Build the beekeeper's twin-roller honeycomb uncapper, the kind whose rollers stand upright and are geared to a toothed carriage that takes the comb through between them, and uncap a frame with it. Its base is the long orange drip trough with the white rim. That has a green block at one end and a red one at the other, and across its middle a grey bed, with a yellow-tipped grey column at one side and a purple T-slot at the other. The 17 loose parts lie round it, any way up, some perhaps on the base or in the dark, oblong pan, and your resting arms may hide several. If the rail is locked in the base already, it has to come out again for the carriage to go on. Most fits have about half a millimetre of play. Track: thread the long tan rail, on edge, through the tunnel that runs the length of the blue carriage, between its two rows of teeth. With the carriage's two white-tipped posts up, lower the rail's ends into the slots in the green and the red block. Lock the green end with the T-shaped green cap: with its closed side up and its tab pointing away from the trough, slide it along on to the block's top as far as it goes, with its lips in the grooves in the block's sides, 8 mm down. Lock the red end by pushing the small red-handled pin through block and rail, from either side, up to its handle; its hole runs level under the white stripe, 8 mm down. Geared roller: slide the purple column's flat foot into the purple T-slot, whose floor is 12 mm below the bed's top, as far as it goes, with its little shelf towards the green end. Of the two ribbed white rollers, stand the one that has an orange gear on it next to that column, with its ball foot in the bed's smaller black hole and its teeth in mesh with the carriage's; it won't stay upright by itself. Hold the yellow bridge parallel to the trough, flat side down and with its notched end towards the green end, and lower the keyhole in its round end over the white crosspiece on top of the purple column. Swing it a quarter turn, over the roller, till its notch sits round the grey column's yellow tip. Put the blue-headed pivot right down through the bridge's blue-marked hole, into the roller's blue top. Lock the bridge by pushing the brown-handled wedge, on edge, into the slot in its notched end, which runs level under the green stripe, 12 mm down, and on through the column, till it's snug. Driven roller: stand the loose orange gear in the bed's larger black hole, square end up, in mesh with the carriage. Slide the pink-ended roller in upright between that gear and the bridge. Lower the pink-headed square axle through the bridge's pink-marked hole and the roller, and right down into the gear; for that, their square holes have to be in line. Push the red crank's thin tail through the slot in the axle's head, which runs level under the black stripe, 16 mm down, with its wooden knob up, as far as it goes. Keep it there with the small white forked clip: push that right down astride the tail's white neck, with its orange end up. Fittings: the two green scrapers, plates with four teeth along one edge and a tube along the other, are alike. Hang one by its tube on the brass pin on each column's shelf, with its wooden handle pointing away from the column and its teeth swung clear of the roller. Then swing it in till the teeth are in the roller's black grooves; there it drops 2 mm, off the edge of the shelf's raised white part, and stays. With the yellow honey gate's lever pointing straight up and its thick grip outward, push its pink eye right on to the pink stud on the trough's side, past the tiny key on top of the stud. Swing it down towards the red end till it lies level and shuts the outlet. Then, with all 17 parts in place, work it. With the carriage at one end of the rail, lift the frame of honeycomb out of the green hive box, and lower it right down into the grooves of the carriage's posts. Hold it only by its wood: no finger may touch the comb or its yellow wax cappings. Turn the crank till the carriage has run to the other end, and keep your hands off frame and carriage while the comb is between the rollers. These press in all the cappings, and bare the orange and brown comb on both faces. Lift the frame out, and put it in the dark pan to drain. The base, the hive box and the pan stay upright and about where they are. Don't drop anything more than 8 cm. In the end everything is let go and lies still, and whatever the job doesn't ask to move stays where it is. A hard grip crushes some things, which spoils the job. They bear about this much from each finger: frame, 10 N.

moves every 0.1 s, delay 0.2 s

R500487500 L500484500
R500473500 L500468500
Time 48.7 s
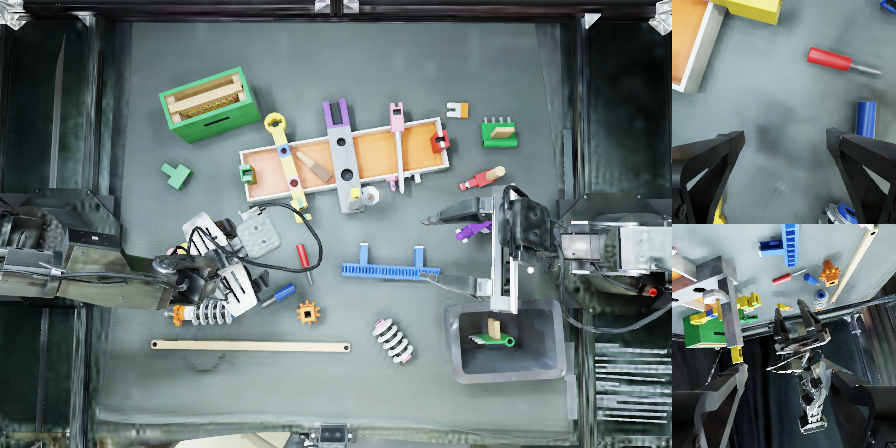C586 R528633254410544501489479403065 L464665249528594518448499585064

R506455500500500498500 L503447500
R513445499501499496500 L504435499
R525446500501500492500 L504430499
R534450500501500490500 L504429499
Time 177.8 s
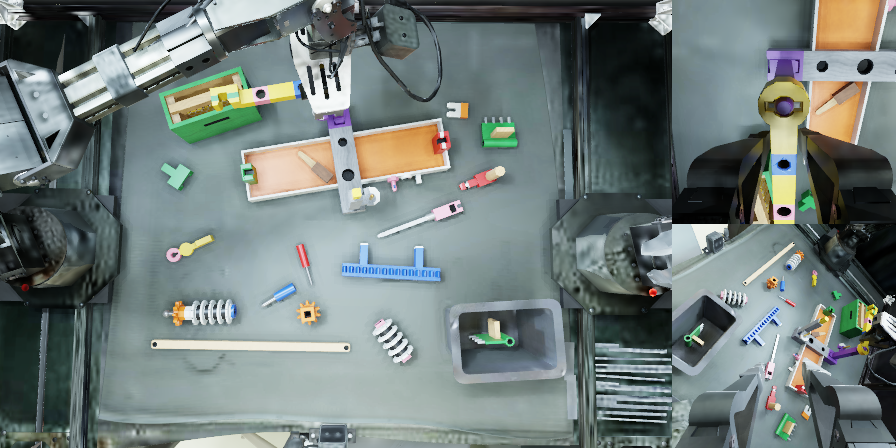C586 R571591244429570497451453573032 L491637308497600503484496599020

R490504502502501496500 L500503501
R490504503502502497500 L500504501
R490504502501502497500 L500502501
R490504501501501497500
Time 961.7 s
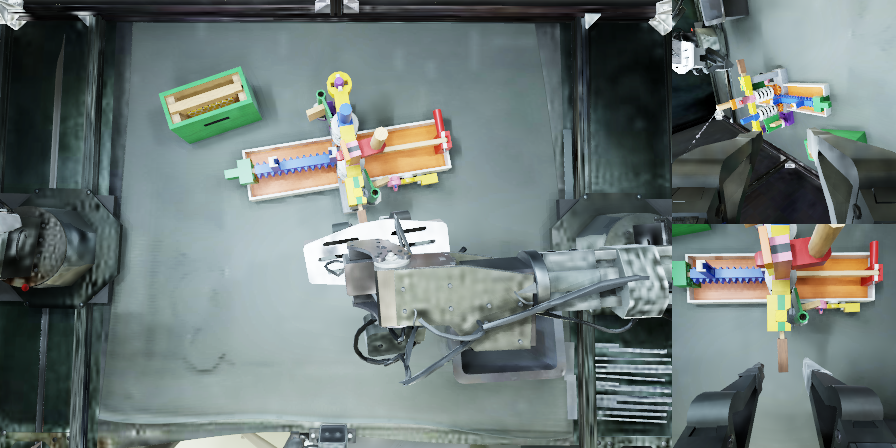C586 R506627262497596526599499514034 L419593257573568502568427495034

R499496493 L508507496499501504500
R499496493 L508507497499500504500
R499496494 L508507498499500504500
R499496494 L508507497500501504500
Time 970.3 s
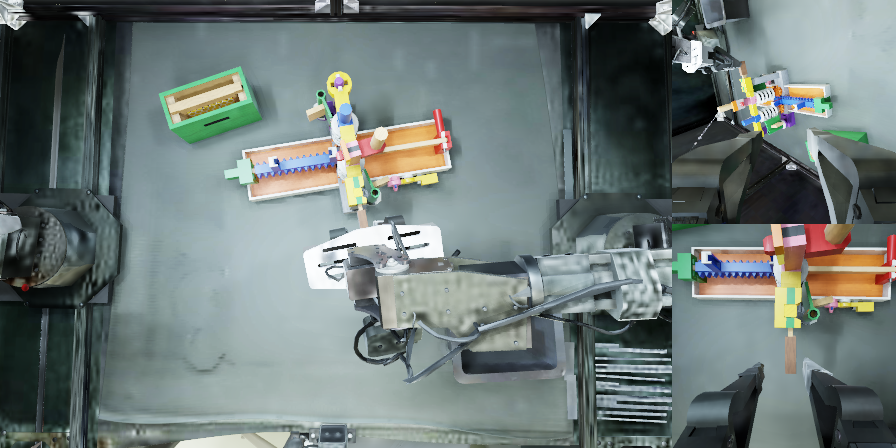C586 R504632261493596526599502516034 L419593257573568501568427493034

R503517506500502497500 L508507497499500504500
R503515506500502497500 L508507495499501504500
R504514507500502497500 L508507496500501504500
R504514506500502497500 L508508497500501505500
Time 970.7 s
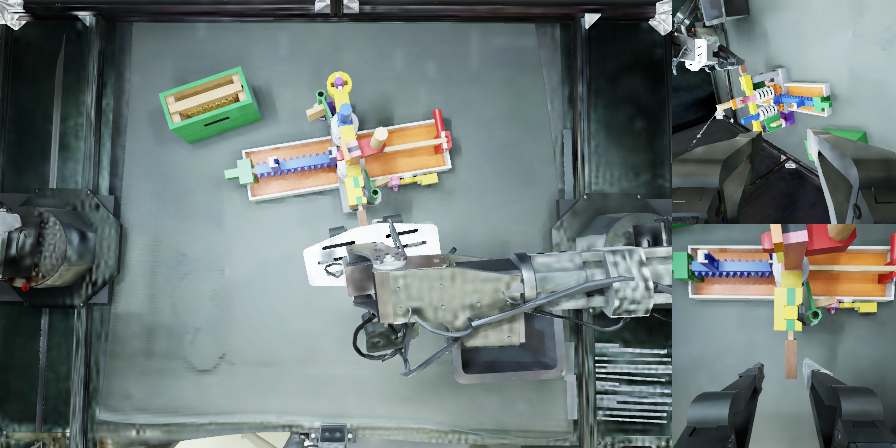C586 R504634261493596526599502516034 L419593257573568501568427495034

R504514506500502497500 L507508497500501505500
R504512505500502497500 L507508498499500505500
R505511506500502497500 L508507497499500504500
R505510506500502497500 L508507498499499504500
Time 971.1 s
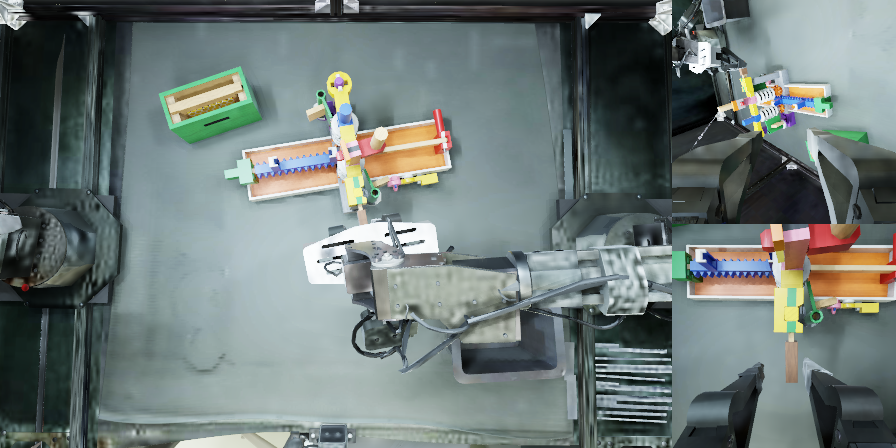C586 R504635261493596526599502516034 L419593257573568501568427494034

R505510505500502497500 L508507497499500504500
R504510505 L508507496499501504500
R504510504 L508507496499501505500
R504510505 L508507496499501504500
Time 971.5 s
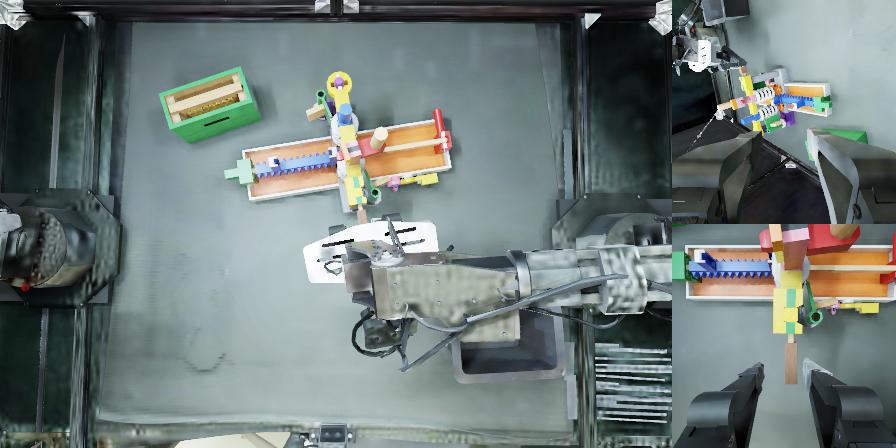C586 R504635262494596526599502516034 L419593257573568502568427495034

R504510505 L508508498500500504500
R504510504 L508507497500500504500
R504510505 L508508497499500505500
R504510505 L508508495499501505500
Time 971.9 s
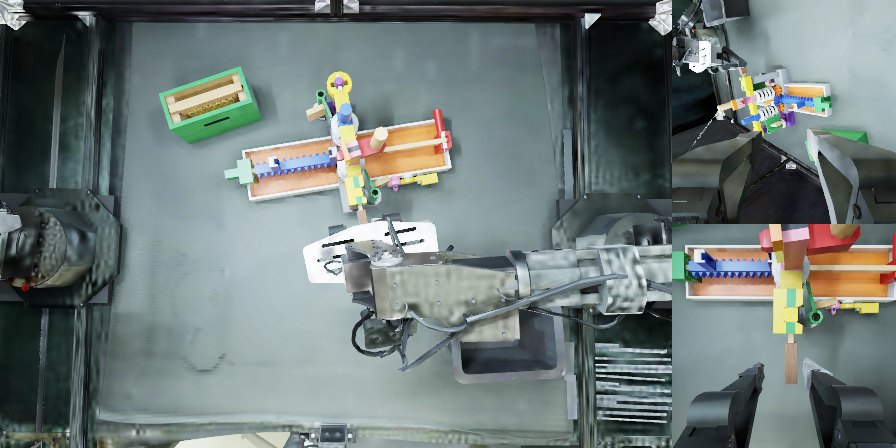C586 R504635262494596526599502516034 L419593258574568502568427495034

R503507504 L507508497499500505500
R502504502 L507507498500500504500
R501502501 L508507498500500504500
L508507497500500504500
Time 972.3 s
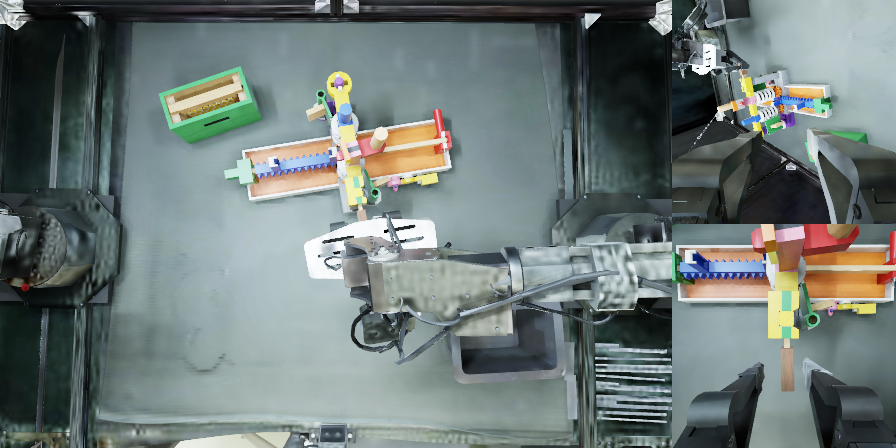C586 R504637263496596526599500515034 L419593257573568501568427494034

L508508497499500505500
L508508495499501505500
L507508497499500505500
L507507497500500504500
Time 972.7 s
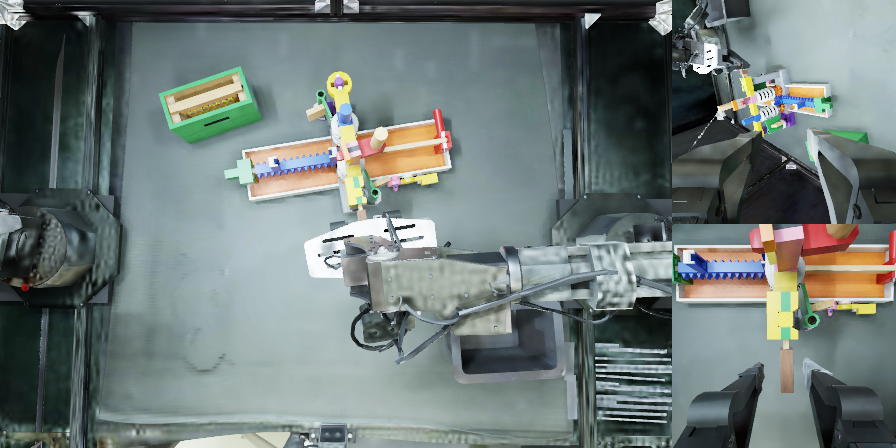C586 R504638263496596526599500515034 L419593257573568501568427495034

L508507497500501504500
L508508496500501505500
L507508497499501505500
L507508497499500505500
